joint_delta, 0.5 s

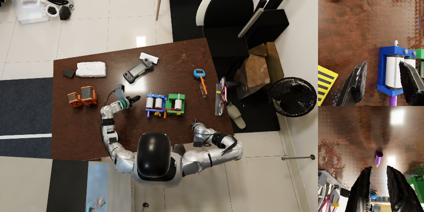R joints -58 -88 85 -32 -64 -7 43, 225 -219 36, 43 -6 -90, 11 99 -1, 20. L joints -46 41 4 25 -80 72 8, 375 143 81, 56 -56 -61, -8 -77 63, 49. Camera 1 -12 1078, 31 2 -95, 1 -100 -1

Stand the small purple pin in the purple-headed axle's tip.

R523540514544470523484499 L500500500500500500500501
